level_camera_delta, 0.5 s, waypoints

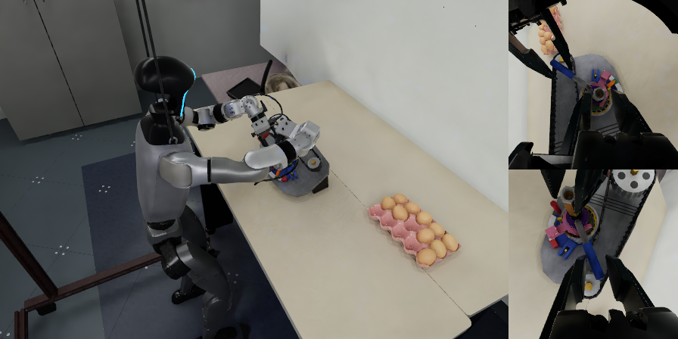R 144 709 876, -4 82 58, 54 -47 70, 27. L 66 725 900, 48 73 -48, -87 45 -19, 27. Camera 863, 0 67 74, 100 0 0

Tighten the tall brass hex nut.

R500500500500500500501 L500497500472437481501
